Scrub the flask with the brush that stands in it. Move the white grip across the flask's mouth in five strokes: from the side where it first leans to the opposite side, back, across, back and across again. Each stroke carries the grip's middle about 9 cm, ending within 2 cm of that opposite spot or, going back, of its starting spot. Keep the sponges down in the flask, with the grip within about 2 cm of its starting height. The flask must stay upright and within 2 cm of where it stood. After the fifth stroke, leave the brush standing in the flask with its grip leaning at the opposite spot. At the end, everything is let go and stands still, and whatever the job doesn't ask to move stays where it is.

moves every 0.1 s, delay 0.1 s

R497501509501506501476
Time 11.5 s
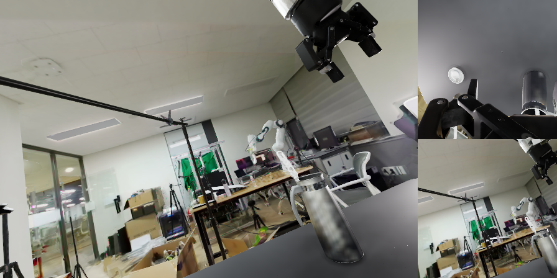C488 R586476322530594514405529508084e587386197

R494501517501512501476
R491502529502519502479
R489503537502523503488
R489504542501526503500
R490505544500527503500
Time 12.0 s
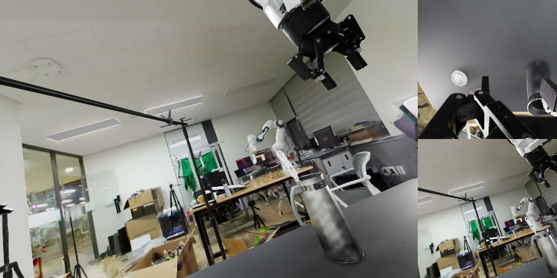C488 R583477330529595512407525528060e586385206

R490504544500528502500
R490504544500528502500
R490503543500528502500
R490503543500528502500
R490503543500528502500
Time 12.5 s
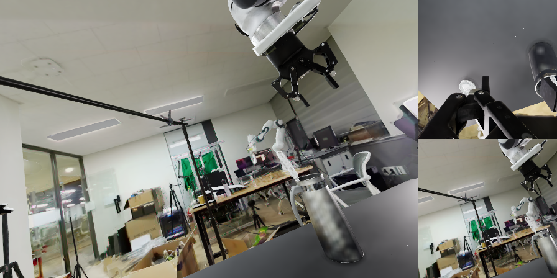C488 R578479344527596505421519559059e588385226

R490504543500529502500
R490504543500529502500
R489505543500528502500
R489505543501528502500
R488505543501528502500
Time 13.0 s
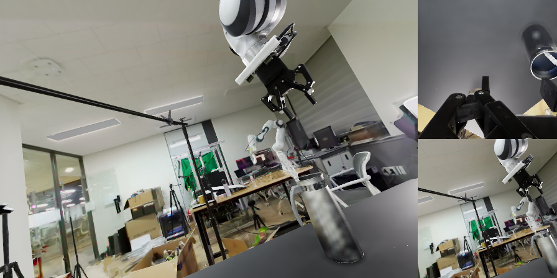C488 R575480357523597499443514581059e591389243

R487506542500528502500
R487506542500528502500
R488507543500528502500
R489508543501528502500
R489510543501528502500
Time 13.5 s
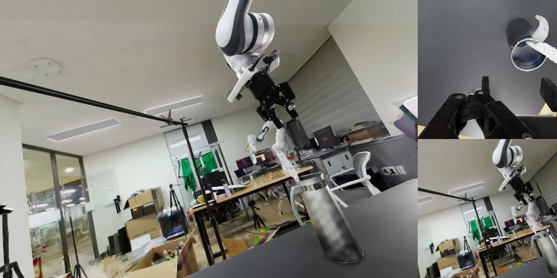C488 R569483373516599495477509597059e592398261

R489511541500528502500
R493508530499520501500
R493508527499518501500
R493508524499517501500
R493507522500517501500
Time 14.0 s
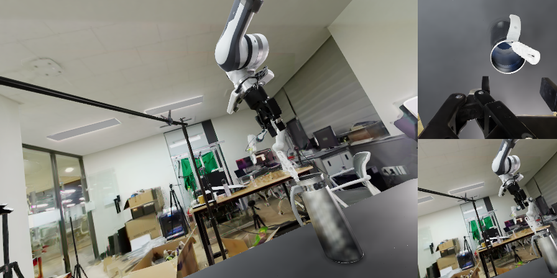C488 R566486385512599493503506600059e591407273

R494506516499513501500
R495507512499512501500
R496508509498511501500
R496508507498510501500
R496508505498510501500
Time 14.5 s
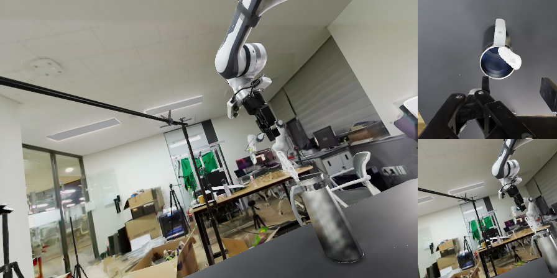C488 R565489390510599494516505599059e590413278

R496508504499509501500
R496508504499509501500
R496508504499509501500
R497506503499507501500
R497504501499505501500
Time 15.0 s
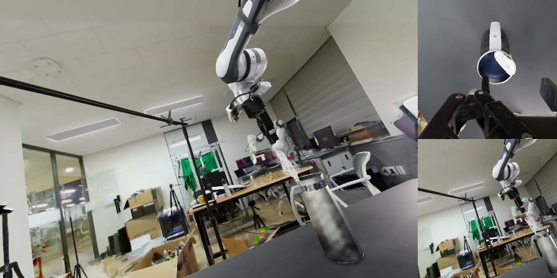C488 R564492392509599493525504597059e589416281

R498502500498503501500
R498501499
R498500499
R498501498
R498501498
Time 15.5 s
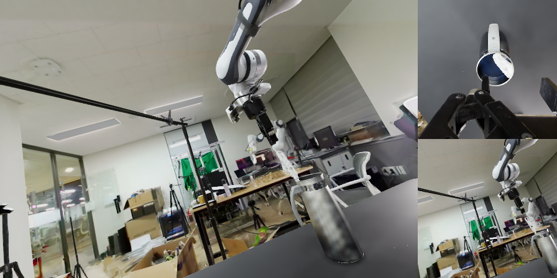C488 R564492393508599493527505596059e589417281

R499501498
hold
hold
hold
hold
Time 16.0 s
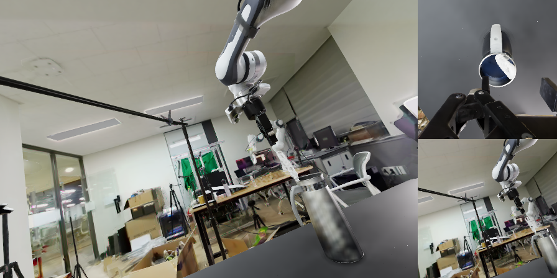C488 R564493392508599491528506596059e588418282

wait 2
R501509499499500500500
R502519499497501499500
R504531497495502499500
R504537497493502499500
R503530498495502499500
R502526499496502499500
R501521499496501499500
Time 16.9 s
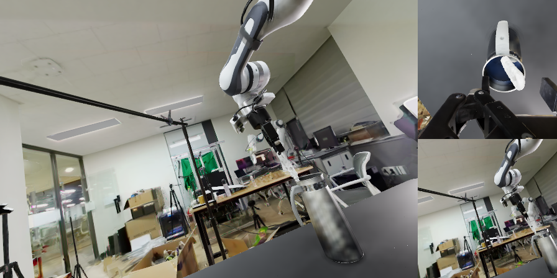C488 R565503391509598484530512594059e588422285

R501517498496501499500
R500515499497501499500
R500512500
R500510500
R501508500
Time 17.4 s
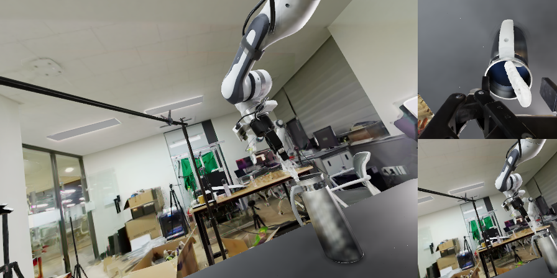C488 R566510390510597480532516593059e588427288

R501506500
R501504501501500500460
R500503501501500500460
R500502501501500500460
R500502501501500500460
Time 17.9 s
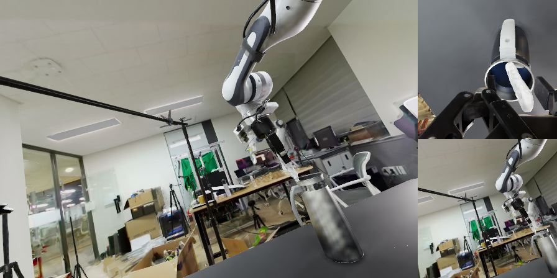C488 R566511389510597479532517593043e588427288

R500502501501500500462
R500502501501500500471
R500502501501500500480
R500502501501500500485
R500501501501500500485
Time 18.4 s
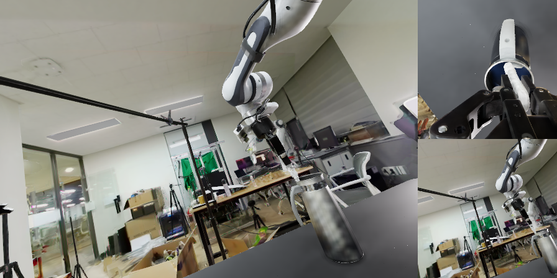C488 R566512389510597479532517593015e588427288

R500501501501500500485
hold
hold
hold
hold
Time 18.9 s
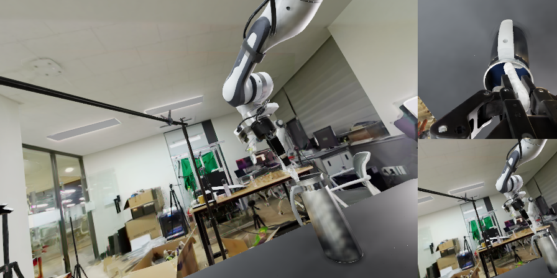C488 R566512390510597480532516593015e588427288

R500495499
R500491499
R500491499
R500492498
R500494498
R500494498
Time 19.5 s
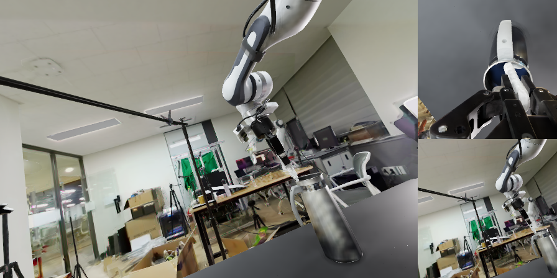C488 R566511390510598480532516593015e588427288

R500494498
R500494498
R500495498
R501496497
R501498497
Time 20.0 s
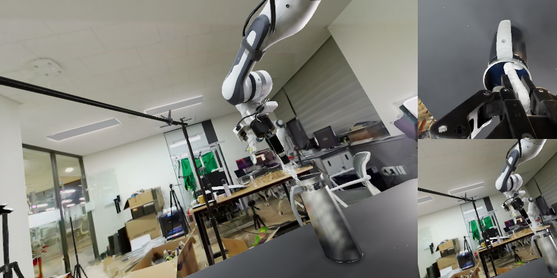C488 R566510390510598481532515593015e588426287

R501499497
R501500497
R501500497
hold
hold
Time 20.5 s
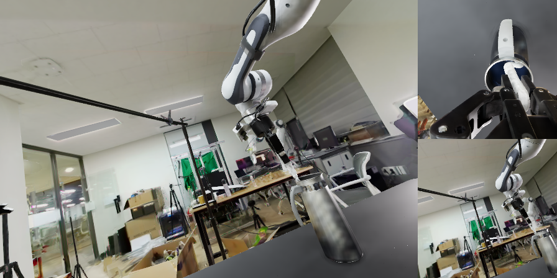C488 R566510390510598480532516593015e588426287

hold
hold
hold
hold
R505500491503499503490
R510500481506499505490
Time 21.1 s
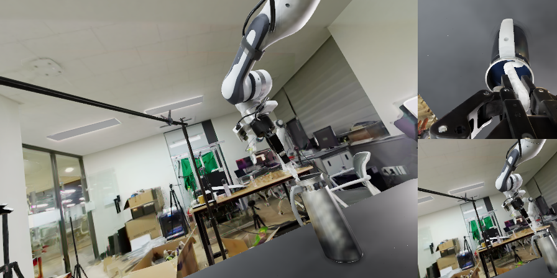C488 R566510389510597480532516593015e588425286

R521500476510500511490
R531498472513500516490
R537497470514501519490
R539498469514501521490
R533499472513500518490
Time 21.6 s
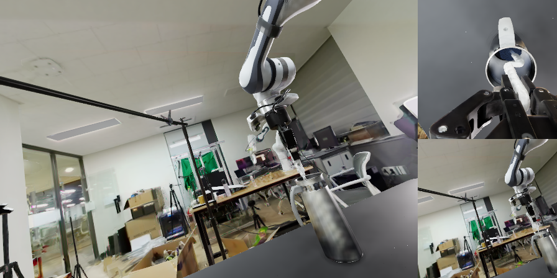C488 R575510385492599492533510594015e597411277

R525500477512500516490
R514499485510499511490
R505497492508498508490
R492494503505497501490
R483493512502497495490
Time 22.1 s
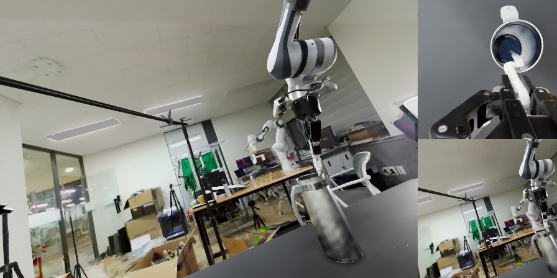C488 R585511378475597501534507594015e604401266

R472493520498497488490
R466494526494497483490
R462497531492497480490
R463501535491497478490
R469506535491498480490
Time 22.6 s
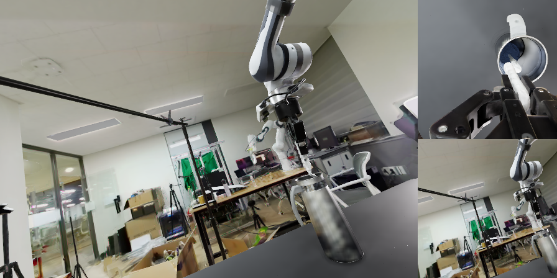C488 R573507380493600493531509595015e598405271

R475509533492498482490
R484509529494499486490
R491509523496499490490
R504507513500500497490
R513506503503500503490
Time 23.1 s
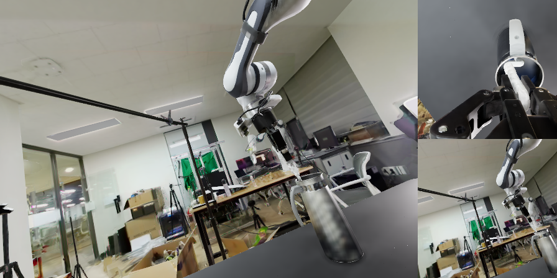C488 R565508384508598485531512594015e590414280

R525505495506501510490
R530504488509501516490
R533501483511501520490
R534498479513500521490
R528498481513500519490
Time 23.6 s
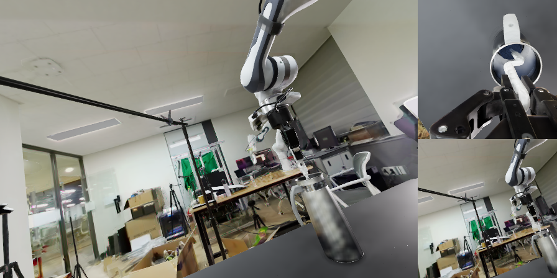C488 R575510383493599491533511594015e597409275

R523499482512499516490
R513498488510499511490
R505497493509499508490
R492494504505498501490
R483493512502497495490
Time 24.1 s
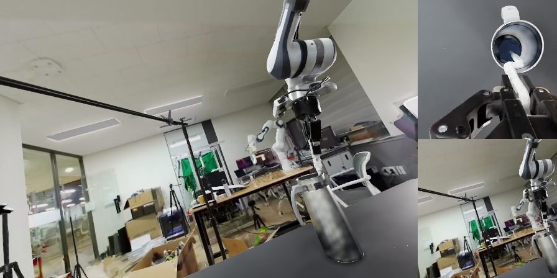C488 R585511378475597501534508594015e604401266

R472493520498496488490
R466494526495496483490
R462497531492497480490
R463501535491497479490
R469506534491498480490
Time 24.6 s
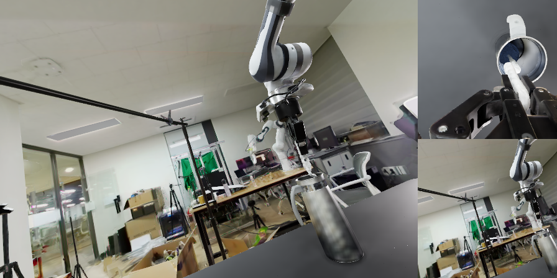C488 R575507380490599495532508595015e598404270

R475509533492498482490
R484510528494499486490
R491509523496499489490
R505507511500500498490
R516506501503500505490
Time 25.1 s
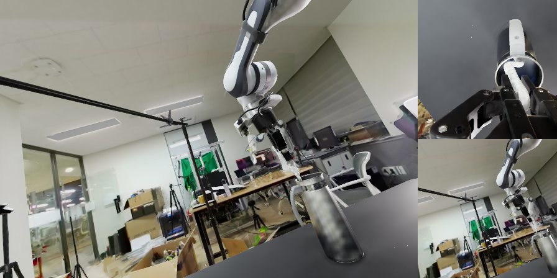C488 R565508384508599485531512594015e590414279

R528505493507501512490
R531504487510501517490
R525500485509500515490
R521498484509500514490
R513499487509499512490
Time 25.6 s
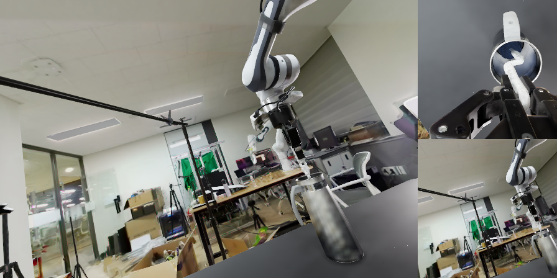C488 R576510383494599491533511594015e597409275

R508499490509498511490
R506499493508498510490
R504498495507498508490
R503497498506498507490
R503497500506498506490
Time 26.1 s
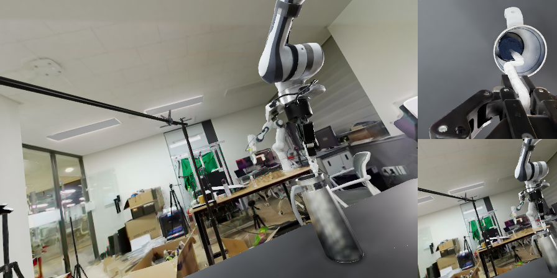C488 R582511379481598497534509594015e602403268

R503497502506498506490
R503498503506498507490
R501498503505498505490
R500497504504498503490
R498497504504498502490
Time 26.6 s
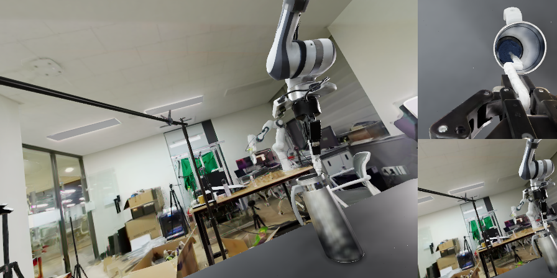C488 R585511378474597500534508594015e604401266

R496497504504498501490
R496497504504498501490
R496497504503498501490
R497497504503498500490
R498498503
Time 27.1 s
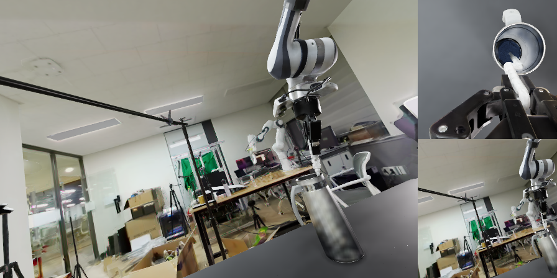C488 R584511378473596502533507594015e605401266

R499499502
hold
hold
hold
hold
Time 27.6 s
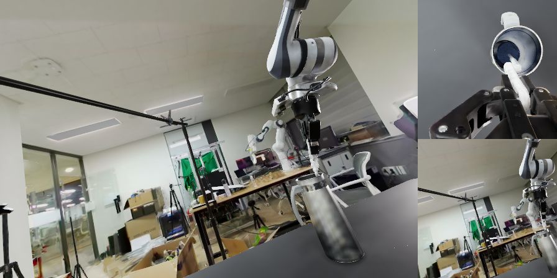C488 R584510379473596504532505595015e605401265

R504504502499500501490
R507507502498500502490
R506508502
R503508502
R500507503498500501531
R498505503498500501531
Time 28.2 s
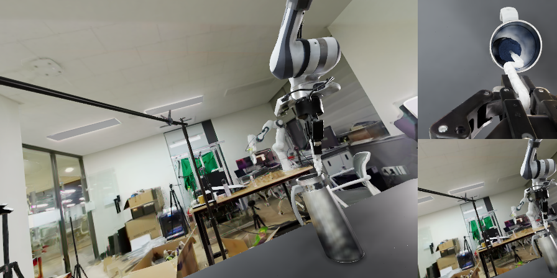C488 R586511379473596503532506595015e606401265

R498504503498500501530
R498504503498500501522
R498504503498500501513
R498504503499500501505
R498502503
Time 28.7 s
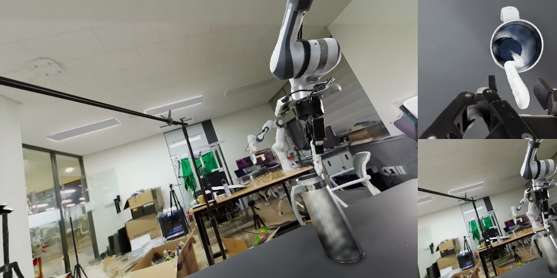C488 R586512379473596503532506594046e606401266

R498501503
R498499502
R498499501
hold
hold
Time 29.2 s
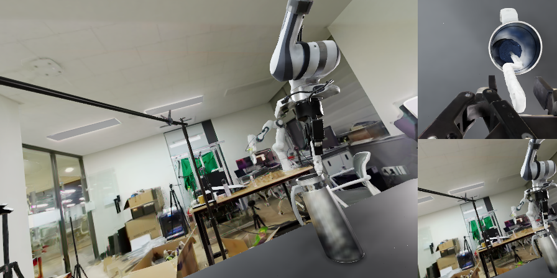C488 R585512380472596502532507595046e606402267

hold
R502489499499500500524
R504478499499500500524
R507460499500501500536
R509446498500501500527
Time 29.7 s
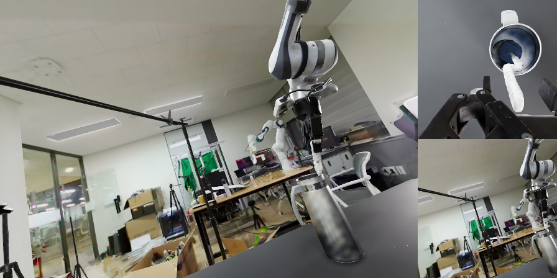C488 R585510380472596501531508595061e606402267

R511440496500501500518
R512439495500501500510
R509458494
R507477495
R504493495
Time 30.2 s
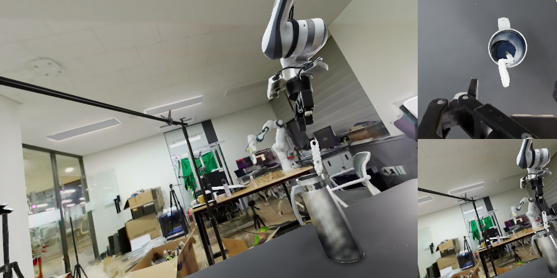C488 R587490381472596502531507595084e605398262

R503500496
R503501496
R503501496
R503501496
R502501496
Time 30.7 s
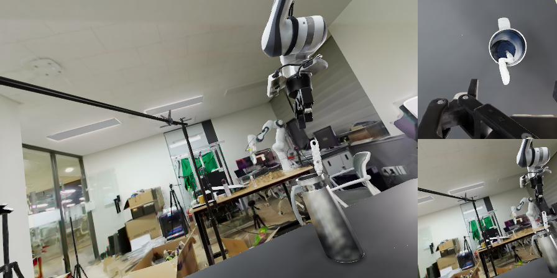C488 R588489380472596501531508595084e605398261

R502500497
R501499497
R500498498
R500498498
hold
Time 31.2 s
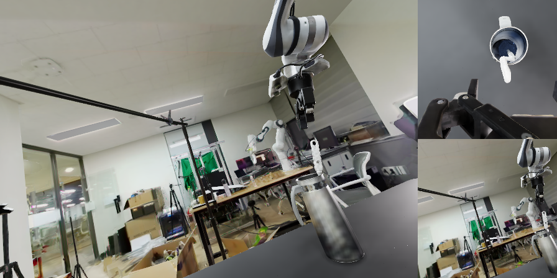C488 R588490379471596501532508595084e605398261

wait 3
R500501502
R500501502
R499501502
R499501502
R499501502
R499501502
R499501502
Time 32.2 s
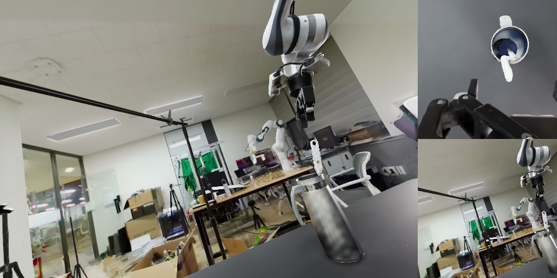C488 R589489379472596501532508594084e605397260

hold
hold
hold
hold
hold
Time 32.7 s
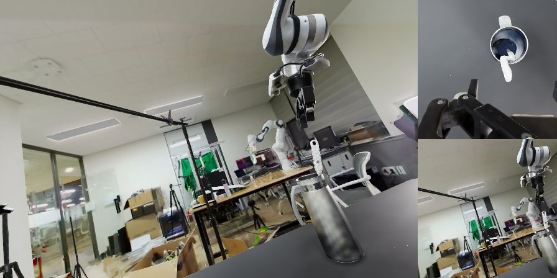C488 R589489379472596502532508594084e605397260

hold
hold
hold
hold
hold
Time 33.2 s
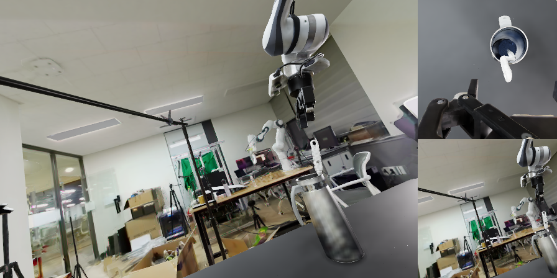C488 R589489379472596502532508594084e605397260

done
